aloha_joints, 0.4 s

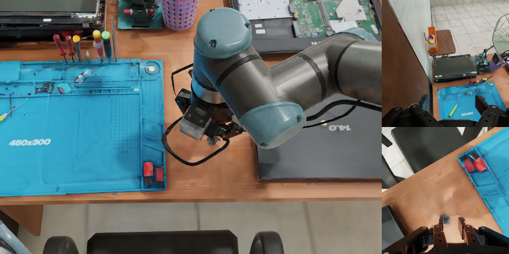R joints 119 -75 121 -135 -90 60, 359 -53 35, 0 0 -100, 51 86 0, 31. L joints -48 -50 -109 -85 66 -137, 378 413 459, 55 -4 -83, -12 -99 -3, 88. Camera -11 22 835, 42 -5 -90, -3 -100 4
[-0.845, -0.881, -1.902, -1.489, 1.160, -2.383, 1.00, 2.074, -1.312, 2.105, -2.360, -1.576, 1.043, 0.36]

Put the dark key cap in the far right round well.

[-0.845, -0.881, -1.902, -1.489, 1.160, -2.383, 1.00, 2.056, -1.311, 2.141, -2.395, -1.573, 1.027, 0.36]
